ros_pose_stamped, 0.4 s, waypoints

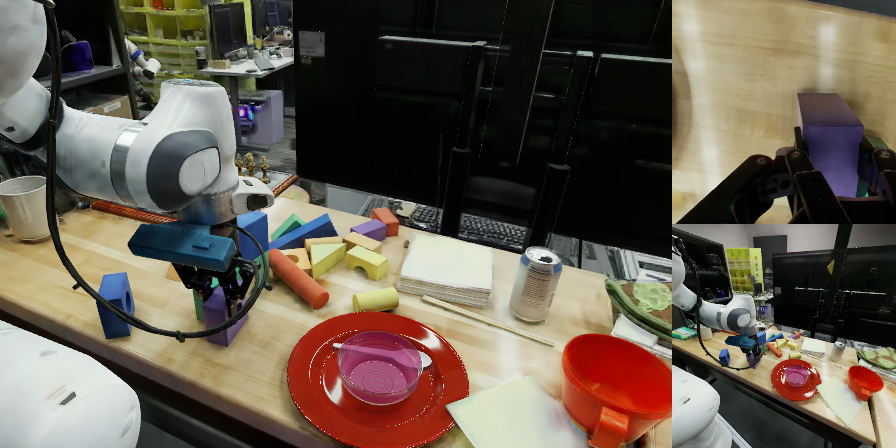R 324 82 63, 0 0 -100, -25 97 0, 35. Camera -79 -352 522, 76 44 -48, 51 -86 2
pose: {position: {x: 0.3238, y: 0.0821, z: 0.0628}, orientation: {x: -0.125, y: 0.992, z: -0.002, w: 0.001}}
gripper: {position: 0.0349}

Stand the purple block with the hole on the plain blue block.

pose: {position: {x: 0.3453, y: 0.0676, z: 0.2218}, orientation: {x: -0.096, y: 0.995, z: -0.003, w: 0.000}}
gripper: {position: 0.0005}
